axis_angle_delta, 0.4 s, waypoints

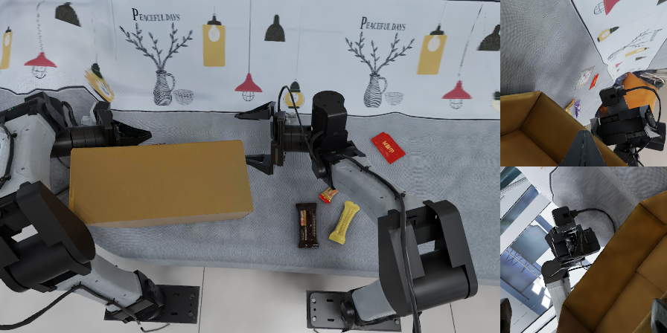R 340 33 184, 6 99 -14, -71 -6 -70, 93. L 346 248 168, 36 -81 -47, 51 -25 82, 0. Camera 52 8 806, 34 1 -94, 4 -100 0

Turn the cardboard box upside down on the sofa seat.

right position: 0.6 -0.4 0.3; rotation: 0.12 -0.81 -0.58 1.2; gripper: 9.3
left position: 1.5 1.3 -0.7; rotation: 0.77 -0.64 0.02 4.3
